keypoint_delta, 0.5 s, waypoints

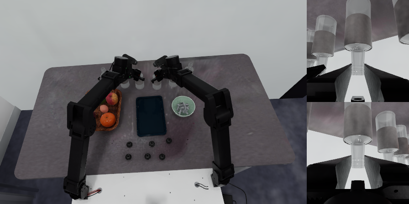R 12 782 664, -50 61 61, -77 0 -64, 22. L -96 779 668, 44 60 66, -83 0 56, 22. Camera 920, -1 86 51, 100 1 0

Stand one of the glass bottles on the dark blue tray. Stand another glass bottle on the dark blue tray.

R501471486482501484516501512 L500471484520502486483502510
